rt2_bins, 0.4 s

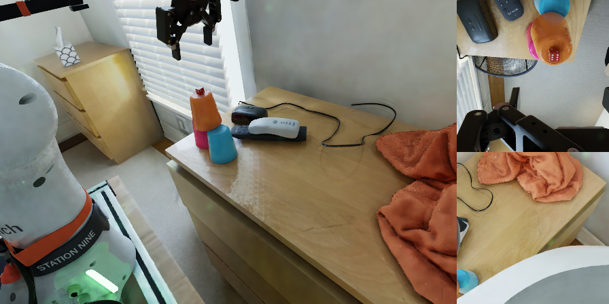R 368 138 273, -4 29 -96, -99 -15 -1, 89. Camera 98 -380 438, 40 67 -62, 78 -61 -16

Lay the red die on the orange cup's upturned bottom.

0 128 128 127 128 127 128 0
